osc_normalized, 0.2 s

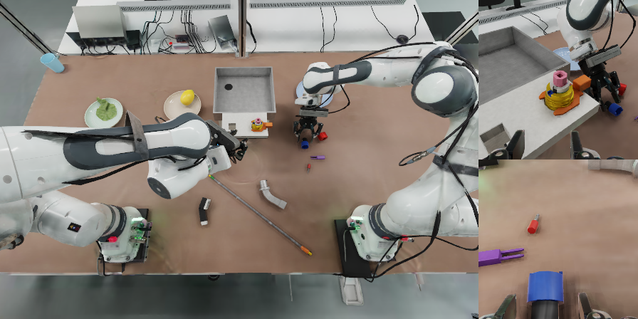R 386 -301 23, -75 7 -66, 11 99 -3, 57. L 273 21 291, 66 -54 -53, -63 -78 0, 42. Camera -54 20 937, 35 1 -94, -1 -100 -1

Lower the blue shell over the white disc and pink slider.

[-0.008, 0.000, -0.008, 0.000, 0.000, 0.000, -0.36, 0.000, 0.000, 0.000, 0.000, 0.000, 0.000, 0.00]
